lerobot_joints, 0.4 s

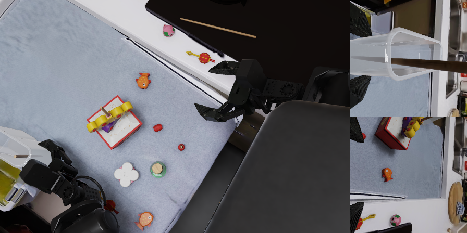R joints 59 -11 -3 -143 -7 24 4, 268 -217 163, 81 15 -57, 17 -98 -2, 95. L joints -9 20 -31 -84 34 14 30, 559 172 63, 87 3 -50, 3 -100 0, 63. Camera 176 27 926, 12 -19 -97, -84 -55 0
{"right_j1.pos": 58.6, "right_j2.pos": -10.7, "right_j3.pos": -2.6, "right_j4.pos": -143.1, "right_j5.pos": -7.3, "right_j6.pos": 24.1, "right_j7.pos": 3.5, "right_grip.pos": 100, "left_j1.pos": -9.2, "left_j2.pos": 19.9, "left_j3.pos": -31.4, "left_j4.pos": -83.9, "left_j5.pos": 34.0, "left_j6.pos": 13.9, "left_j7.pos": 29.8, "left_grip.pos": 66}

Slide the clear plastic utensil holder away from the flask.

{"right_j1.pos": 58.6, "right_j2.pos": -10.7, "right_j3.pos": -2.6, "right_j4.pos": -143.1, "right_j5.pos": -7.3, "right_j6.pos": 24.1, "right_j7.pos": 3.5, "right_grip.pos": 100, "left_j1.pos": -9.3, "left_j2.pos": 19.8, "left_j3.pos": -31.6, "left_j4.pos": -83.8, "left_j5.pos": 34.0, "left_j6.pos": 13.9, "left_j7.pos": 29.8, "left_grip.pos": 31}
